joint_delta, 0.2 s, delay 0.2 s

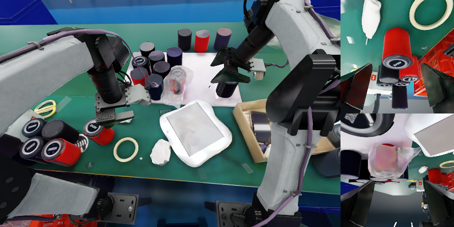R joints 1 134 135 -90 -22 96, 455 -129 164, 2 37 -93, -100 8 1, 87. L joints -9 94 80 -79 -6 63, 268 237 148, -4 11 -99, -95 -30 0, 86. Camera 45 -6 546, 50 8 -86, 7 -100 -5

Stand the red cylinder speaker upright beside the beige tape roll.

done
